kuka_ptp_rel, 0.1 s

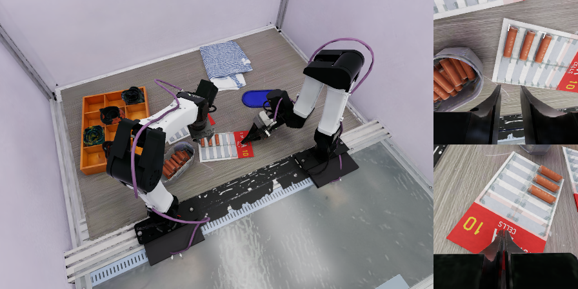R joints 27 100 10 55 -62 -48, 165 -65 21, -7 96 -27, 96 14 25, 0. L joints -49 87 58 -43 -11 -42, 207 89 86, 33 -11 -94, -8 -99 8, 23. Camera -265 248 873, 47 -21 -86, -42 -91 0

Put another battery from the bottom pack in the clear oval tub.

R: PTP_REL {A1 -0.03, A2 -0.02, A3 -0.04, A4 0.06, A5 0.02, A6 0.03}
L: PTP_REL {A1 -0.61, A2 2.72, A3 1.81, A4 0.56, A5 0.34, A6 1.23}
L: GRIP(22.8)
